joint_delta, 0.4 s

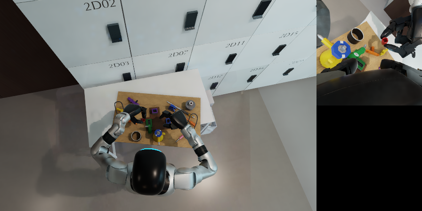R joints -21 -47 30 -10 -7 -11 -2, 287 -34 180, -9 82 -57, 60 50 62, 37, tips -28 62 136, -29 107 128, -55 42 57. L joints -32 47 -27 -18 12 32 -37, 292 76 157, -32 -61 -72, 89 -46 0, 16, tips 25 69 127, 29 93 125, 56 43 50. Camera -14 -21 1181, 36 2 -93, 8 -100 1

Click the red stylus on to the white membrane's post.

R401599565601416422480496t500499500i500501500 L504503516497493497499484i500500500
